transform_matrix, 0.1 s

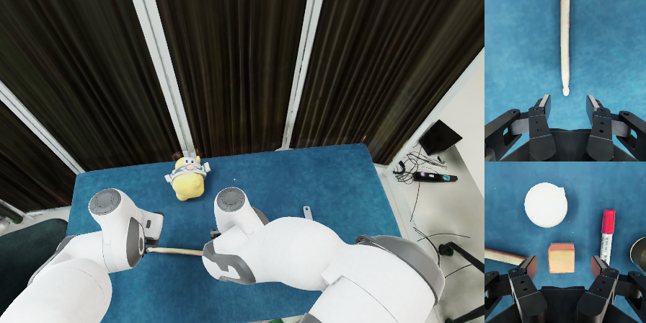R 355 14 78, -1 1 -100, 7 -100 -1, 68. L 349 282 133, 0 -1 -100, -99 16 0, 44. Camera 66 -2 1110, 49 -3 -87, -7 -100 -1
right matrix: 0.998 0.068 -0.010 0.355 0.069 -0.998 0.013 0.014 -0.009 -0.013 -1.000 0.078; gripper: 0.068
left matrix: -0.159 -0.987 -0.004 0.349 -0.987 0.159 -0.005 0.282 0.006 0.003 -1.000 0.133; gripper: 0.044

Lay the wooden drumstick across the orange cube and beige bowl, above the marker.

right matrix: 0.998 0.063 -0.001 0.352 0.063 -0.998 0.000 -0.024 -0.001 0.000 -1.000 0.113
left matrix: -0.146 -0.989 -0.004 0.346 -0.989 0.146 0.001 0.269 0.000 0.004 -1.000 0.127; gripper: 0.045
